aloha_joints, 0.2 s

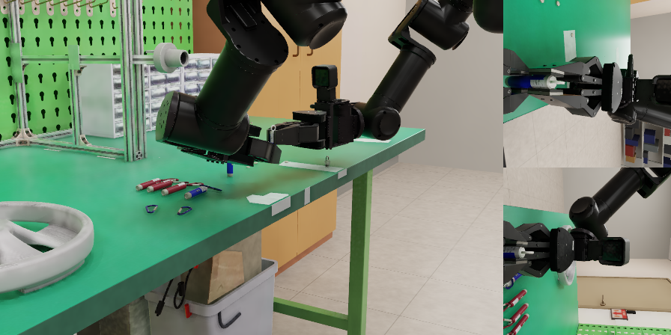R joints -48 -25 116 -60 -68 -53 23, 409 60 99, 20 98 -1, 98 -20 0, 13. L joints -47 36 -93 -55 52 -32 -59, 410 70 61, -15 -93 -34, -99 15 2, 13. Camera -173 1087 297, 51 -83 -22, -85 -53 0
[-0.819, 0.622, -1.627, -0.954, 0.907, -0.564, -1.023, 0.12, -0.838, -0.428, 2.022, -1.039, -1.180, -0.923, 0.401, 0.12]

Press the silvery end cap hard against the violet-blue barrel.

[-0.819, 0.622, -1.627, -0.954, 0.907, -0.564, -1.022, 0.00, -0.836, -0.427, 2.021, -1.038, -1.179, -0.924, 0.401, 0.00]
